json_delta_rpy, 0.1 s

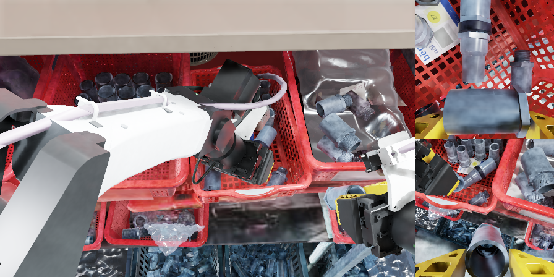R 247 -198 188, 69 24 -68, 32 -95 -1, 33. L 370 -63 78, 23 -39 -89, -51 -83 23, 56. Camera 50 14 616, 58 -2 -82, -3 -100 0

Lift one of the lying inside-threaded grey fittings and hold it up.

{"right": {"grip": 0.23}, "left": {"position": {"x": 1.8, "y": 8.3, "z": 9.9}, "rotation": {"roll": -1.6, "pitch": -3.7, "yaw": -2.0}, "grip": 0.48}}
